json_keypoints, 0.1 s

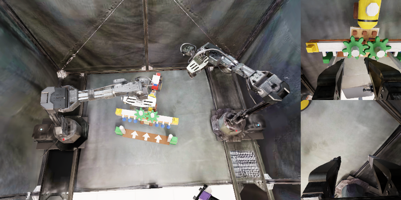R 270 -275 175, 0 0 -100, 59 -81 0, 56. L 56 51 193, -1 2 -100, -19 -98 -1, 41. Camera -276 10 1033, 42 -2 -91, -5 -100 0
{"right": {"points": [269.6, -275.2, 295.4, 247.3, -244.1, 175.4, 292.1, -305.9, 175.4]}, "left": {"points": [56.4, 49.5, 313.1, 49.8, 21.3, 192.7, 61.6, 81.5, 193.6]}}

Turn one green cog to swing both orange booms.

{"right": {"points": [269.4, -275.0, 295.2, 246.8, -243.4, 175.2, 292.4, -306.2, 175.2]}, "left": {"points": [56.2, 49.2, 330.6, 49.5, 18.0, 210.8, 61.8, 79.2, 210.4]}}
